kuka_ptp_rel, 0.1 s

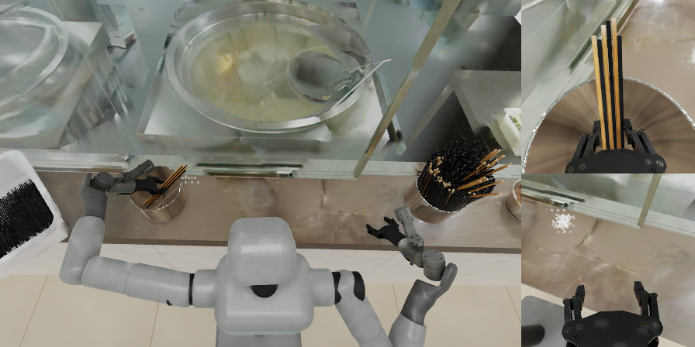R joints -52 29 79 -126 29 44 69, 260 -441 185, 77 27 -58, 35 -93 3, 72. L joints -113 79 127 -70 -59 3 -68, 462 414 119, 37 -64 -67, -87 -49 -1, 34. Camera -155 24 1202, 53 -2 -85, -1 -100 2

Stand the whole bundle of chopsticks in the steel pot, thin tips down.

L: PTP_REL {A1 0.52, A2 -0.04, A3 0.10, A4 0.43, A5 -0.86, A6 -0.37, A7 -0.15}
L: GRIP(0.0)
